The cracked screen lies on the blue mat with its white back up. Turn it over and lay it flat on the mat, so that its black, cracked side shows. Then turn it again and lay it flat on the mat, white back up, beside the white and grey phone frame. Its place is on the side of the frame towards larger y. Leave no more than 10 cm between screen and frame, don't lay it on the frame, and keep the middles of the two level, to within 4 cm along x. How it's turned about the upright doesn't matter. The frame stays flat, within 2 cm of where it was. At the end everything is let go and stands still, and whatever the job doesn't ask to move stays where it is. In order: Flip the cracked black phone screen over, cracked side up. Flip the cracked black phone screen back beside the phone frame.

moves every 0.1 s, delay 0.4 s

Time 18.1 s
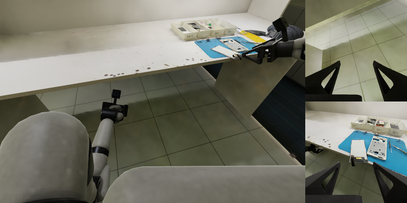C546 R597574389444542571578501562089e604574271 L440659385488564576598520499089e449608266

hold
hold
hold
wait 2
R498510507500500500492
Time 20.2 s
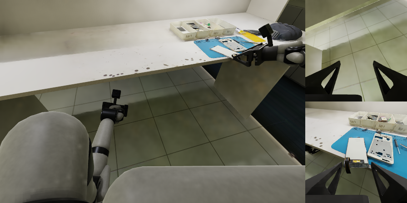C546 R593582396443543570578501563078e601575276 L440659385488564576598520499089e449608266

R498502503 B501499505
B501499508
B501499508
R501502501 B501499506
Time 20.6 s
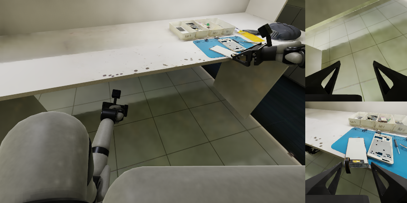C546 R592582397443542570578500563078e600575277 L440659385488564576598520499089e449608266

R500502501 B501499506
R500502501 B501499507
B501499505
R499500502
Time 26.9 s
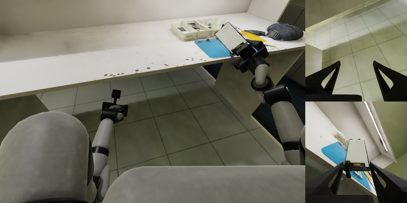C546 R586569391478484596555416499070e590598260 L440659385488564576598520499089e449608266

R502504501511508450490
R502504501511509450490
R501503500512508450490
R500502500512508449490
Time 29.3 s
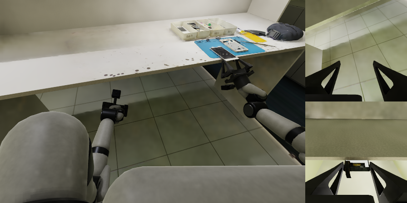C546 R583584392476459588403501474070e599581271 L440659385488564576598520499089e449608266

hold
hold
hold
hold
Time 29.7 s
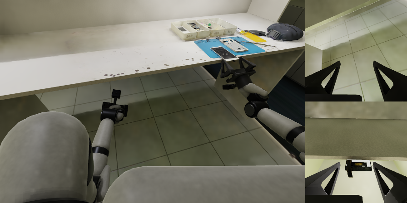C546 R585584392477459588403501476089e599581272 L440659385488564576598520499089e449608266

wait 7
R500500500500500500472
R500500500500500500472
R500500500500500500485
R500499500500500500492
R500499500500500500492
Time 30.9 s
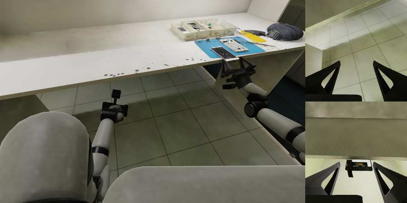C546 R585584392478459588403500476083e599581272 L440659385488564576598520499089e449608266

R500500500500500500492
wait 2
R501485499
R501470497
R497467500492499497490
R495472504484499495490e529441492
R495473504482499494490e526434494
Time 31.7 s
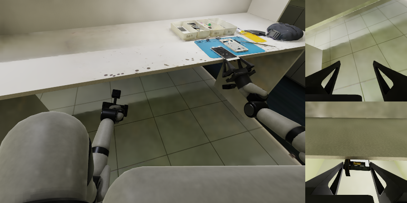C546 R585583392479459589403500477071e600579271 L440659385488564576598520499089e449608266

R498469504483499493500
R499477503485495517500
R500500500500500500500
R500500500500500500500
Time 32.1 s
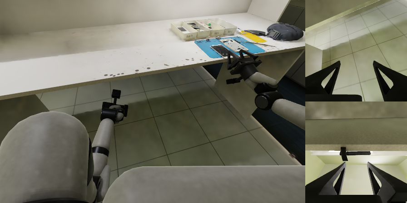C546 R584574393478473594403498477058e608566268 L440659385488564576598520499089e449608266

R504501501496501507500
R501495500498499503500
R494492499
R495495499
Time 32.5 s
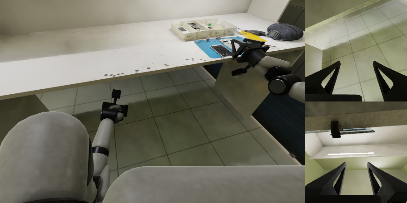C546 R585565394478482596403492476058e612554267 L440659385488564576598520499089e449608266

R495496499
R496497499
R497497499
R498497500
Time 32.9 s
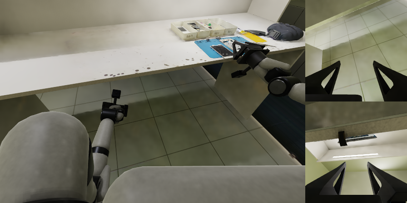C546 R587566395481484597403486479058e612554267 L440659385488564576598520499089e449608266

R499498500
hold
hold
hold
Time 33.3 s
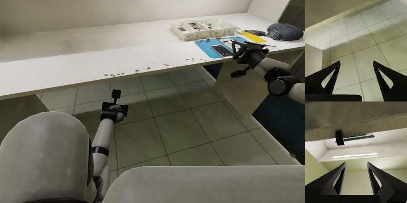C546 R586566394480484597404486478058e612554267 L440659385488564576598520499089e449608266

R499505502493499497528
R498511504487499494528
R499509505485499492516
R498513505485500493500
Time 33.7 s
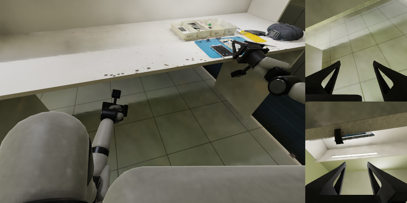C546 R586565394480484597404486477058e612553267 L440659385488564576598520499089e449608266

R499514505485500493500
R501515506484501493500
R501512506485501494500
R502510506488501495500
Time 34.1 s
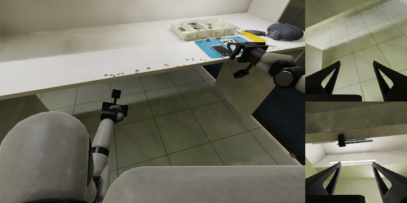C546 R585569396476502597403492476085e612548267 L440659385488564576598520499089e449608266

R501510505490501496500
R501508503494501498500
R501508502495501498500
R502512502492501496500
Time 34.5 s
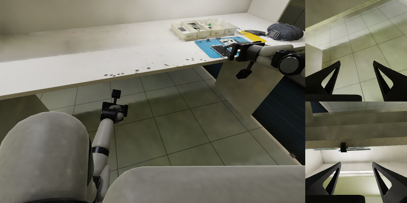C546 R584573397476524594403496476085e611544269 L440659385488564576598520499089e449608266

R502512503491501495500
R500507504493500496500
R500505503496500499500
R501505501
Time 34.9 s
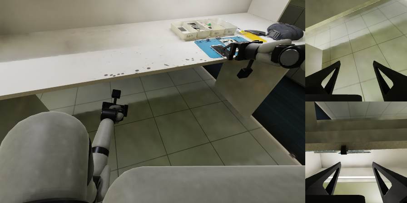C546 R583576398477534591403498476085e610543271 L440659385488564576598520499089e449608266

R501506499
R502506499
R502505499
R502505499
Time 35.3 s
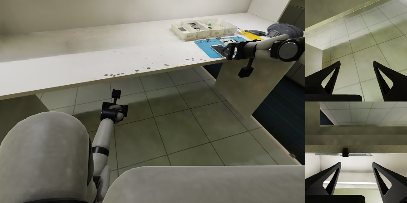C546 R583577400479541588403500476085e609543274 L440659385488564576598520499089e449608266

R501505499
R500503500
hold
hold
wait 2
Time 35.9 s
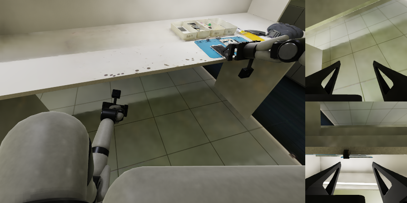C546 R584578399479542588403500477085e609543274 L440659385488564576598520499089e449608266

R500503501
R499506503
R498506503500501499500
R498504502
R499504501
R501506501
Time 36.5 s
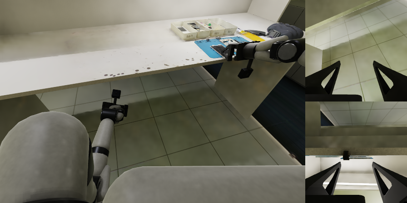C546 R584578400479542588403500477085e608543274 L440659385488564576598520499089e449608266

R502508501
R502506501
R502501501
hold
